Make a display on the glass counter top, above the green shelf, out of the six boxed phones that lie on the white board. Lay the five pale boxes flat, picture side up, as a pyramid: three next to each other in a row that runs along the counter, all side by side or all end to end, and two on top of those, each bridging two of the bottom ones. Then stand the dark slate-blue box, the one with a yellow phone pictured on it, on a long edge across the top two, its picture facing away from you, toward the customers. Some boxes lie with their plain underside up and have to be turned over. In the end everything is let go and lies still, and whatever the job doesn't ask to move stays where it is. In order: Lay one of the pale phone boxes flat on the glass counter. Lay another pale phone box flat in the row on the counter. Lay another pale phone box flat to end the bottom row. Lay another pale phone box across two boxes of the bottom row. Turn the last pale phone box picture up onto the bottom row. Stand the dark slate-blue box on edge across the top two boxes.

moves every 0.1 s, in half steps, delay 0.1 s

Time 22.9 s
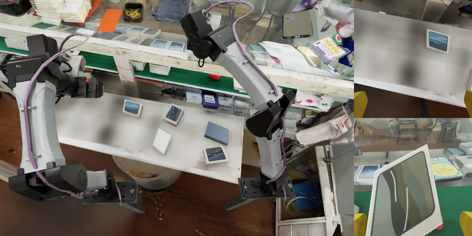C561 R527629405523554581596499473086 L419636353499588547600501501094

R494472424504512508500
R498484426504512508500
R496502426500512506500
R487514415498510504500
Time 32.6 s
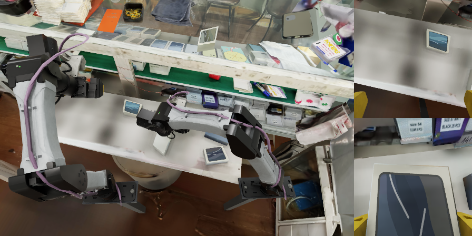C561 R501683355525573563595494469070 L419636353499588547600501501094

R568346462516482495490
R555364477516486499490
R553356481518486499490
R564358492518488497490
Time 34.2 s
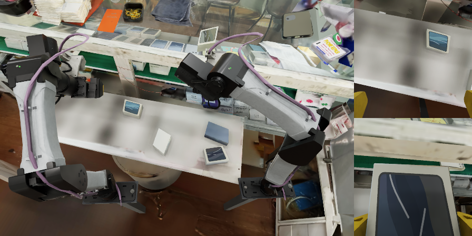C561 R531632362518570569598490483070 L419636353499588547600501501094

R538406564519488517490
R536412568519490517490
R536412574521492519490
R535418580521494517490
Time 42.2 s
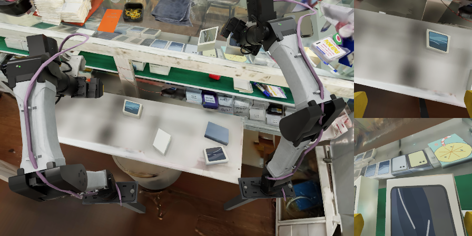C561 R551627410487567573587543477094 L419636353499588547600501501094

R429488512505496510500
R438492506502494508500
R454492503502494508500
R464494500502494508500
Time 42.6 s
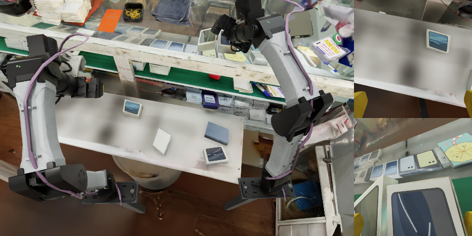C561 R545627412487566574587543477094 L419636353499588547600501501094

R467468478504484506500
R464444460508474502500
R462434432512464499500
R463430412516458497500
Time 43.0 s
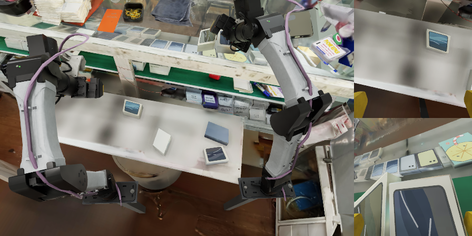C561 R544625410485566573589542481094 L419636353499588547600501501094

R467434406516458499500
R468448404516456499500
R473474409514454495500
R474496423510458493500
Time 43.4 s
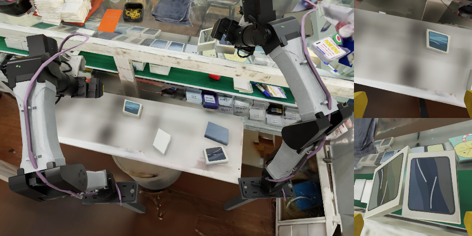C561 R543619397475564573592540496094 L419636353499588547600501501094

R468498424510454493500
R463492420514452495500
R466488430514456497500
R468488424518452497500
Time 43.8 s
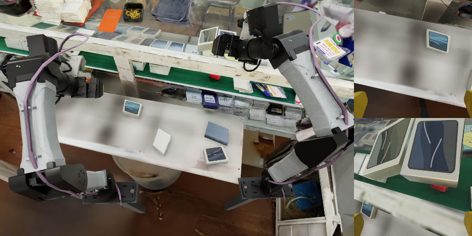C561 R542623385467567567593534511094 L419636353499588547600501501094

R468490422520448497500
R470494436516456497500
R468498434518452499500
R468506432518448499500
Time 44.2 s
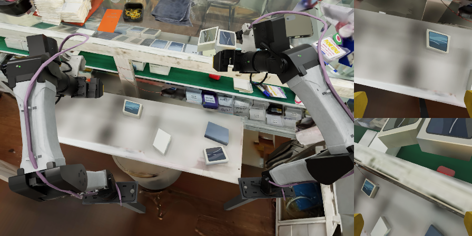C561 R540624374457565563590529531094 L419636353499588547600501501094

R472530421518440495500
R472532421522436495500
R474538431524434497494
R476544437524434497494
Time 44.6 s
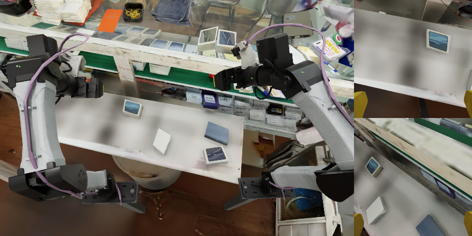C561 R540632363448566554583523551093 L419636353499588547600501501094

R478524459522450501500
R482528465520454501500
R486536469518454503500
R492542468516458501500
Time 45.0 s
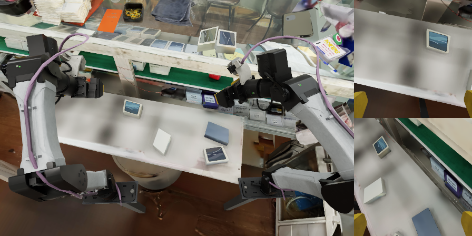C561 R539641357440566545571517569089 L419636353499588547600501501094

R494550464514456499495
R492550460516452499495
R492542462514456501500
R494546458514454501500
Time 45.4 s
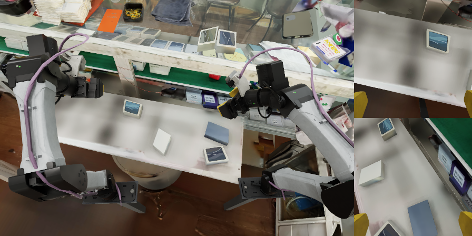C561 R541652353437569536560513579084 L419636353499588547600501501094

R493550454514452501500
R492540458512458503500
R491542452512456501500
R491544448512454501500
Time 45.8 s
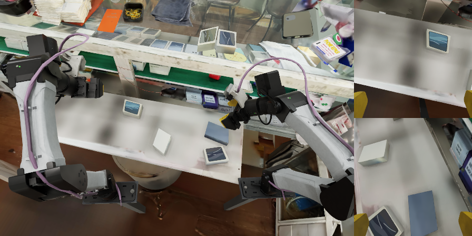C561 R543662348435571527546508588084 L419636353499588547600501501094

R492534456510462503500
R493540450508458502500
R495542444508454500500
R496554430506448498500
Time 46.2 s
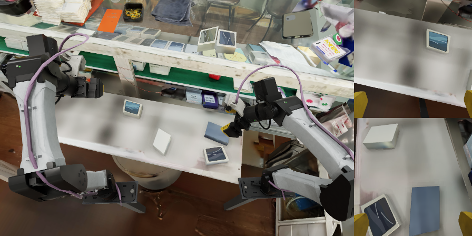C561 R543671343435574518529502596084 L419636353499588547600501501094

R498558424504446496500
R492554428506448498500
R488550435508450500500
R477552443508458502500
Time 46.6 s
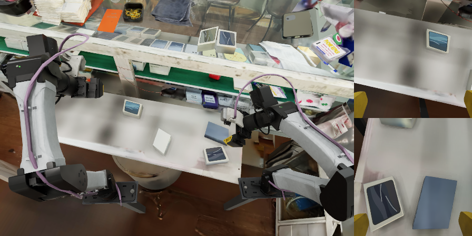C561 R545680335437578507508497600084 L419636353499588547600501501094

R469554456508464504500
R468552462504474506500
R472546470500482506500
R477536475498486506500
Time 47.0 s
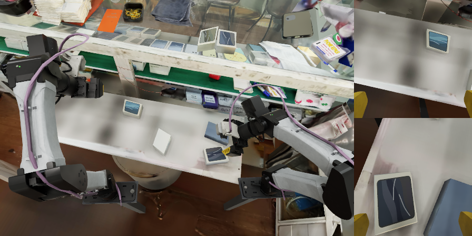C561 R542688329438578500494496600084 L419636353499588547600501501094

R479528479498490506500
R485524477496492504500
R489520475494492504500
R491518474492494502500
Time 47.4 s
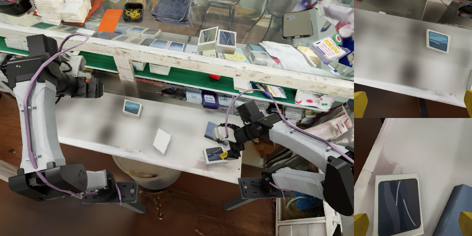C561 R540693327438579497489495599084 L419636353499588547600501501094

R492516472490494503500
R492516470490494503500
R494518470488496503500
R494516472488496503500
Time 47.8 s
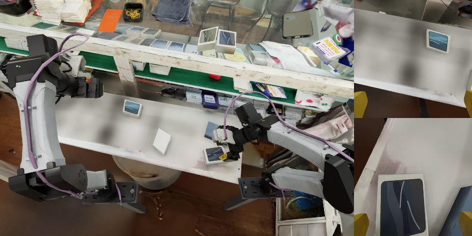C561 R540695326439579495488497599084 L419636353499588547600501501094

R495510474490496503500
R495504478492496504500
R495504480492498504500
R495502480492498504500
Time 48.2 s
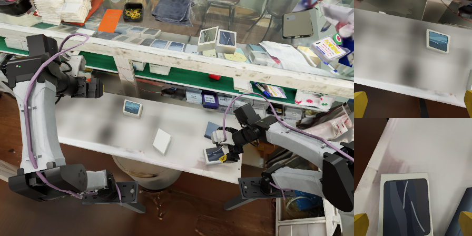C561 R540696325439579494487498599084 L419636353499588547600501501094

R495504480492498504500
R497504480492498504500
R497502480492498504500
R497504480492498504500
R497502480492498504500
R497502480492498504500
R497502480492498504500
R497502480492498504500
R497502480492498504500
R495500482494498504500
R493498486494496504500
R493494490496496504500
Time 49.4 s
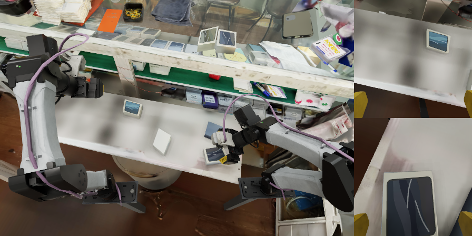C561 R540697323440580492487500599084 L419636353499588547600501501094

R494494492
R494494492
R494494492
R494494492
R494494492
R496494492
R496496494
R496496496
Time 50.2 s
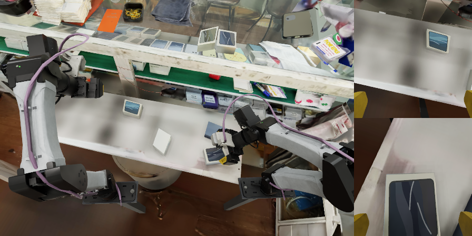C561 R540697323439579492487500599084 L419636353499588547600501501094

R498496496
R475506515507504510500
R454516535517508515500
R456518537517508513500
R463532520508506508500
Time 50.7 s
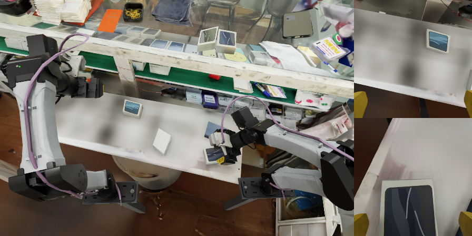C561 R536700323437577494487498599084 L419636353499588547600501501094

R470542508504502502500
R481554487496498496500
R493556478494498492500
R496532492
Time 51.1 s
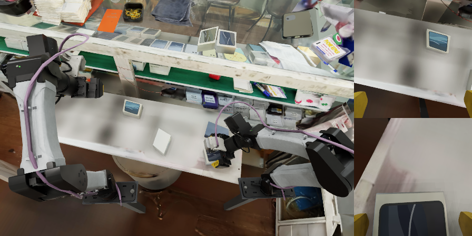C561 R533707321437577490486501599084 L419636353499588547600501501094

R496514504
R497502512506502500500
R499502512
R501504510504502498465
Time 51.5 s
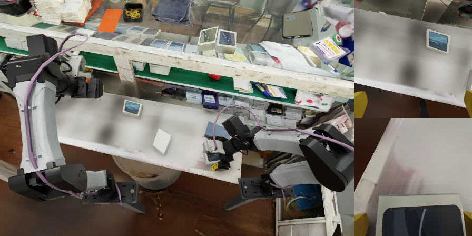C561 R533709320438578489485502599084 L419636353499588547600501501094

R501504510504502498465
R500504506502502498481
R500504506502502498484
R500504506502502498484
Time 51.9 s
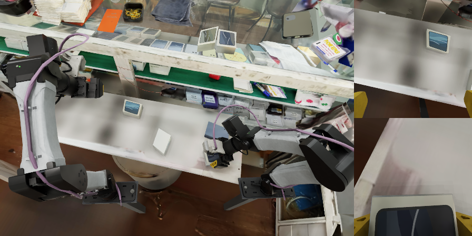C561 R532709320438578490485501599065 L419636353499588547600501501094

R500504506502502498484
R500504506
R500504506
R500504506
R500504506
R515486485489502489490
R532466466479504481490
R525422485485510485490
R512382505494516494490
R502362544506528506490
R504362562511536511490
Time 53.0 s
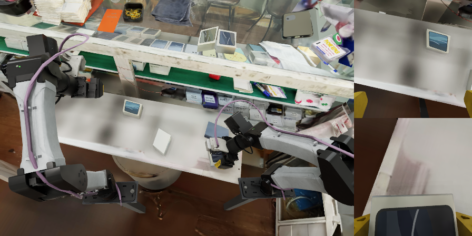C561 R536700319443582489491507599065 L419636353499588547600501501094

R522388563508546508490
R531410558504548504490
R533414556502550504490
R531410560504552504490
